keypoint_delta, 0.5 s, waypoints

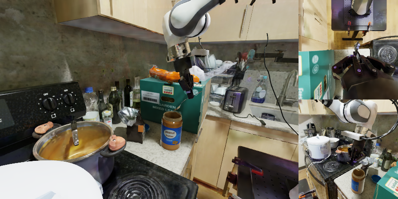R 186 165 569, 31 93 -19, -54 0 -84, 10. Camera 451, 1 31 95, 100 -2 0

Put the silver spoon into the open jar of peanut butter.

R438605538550461456561460473
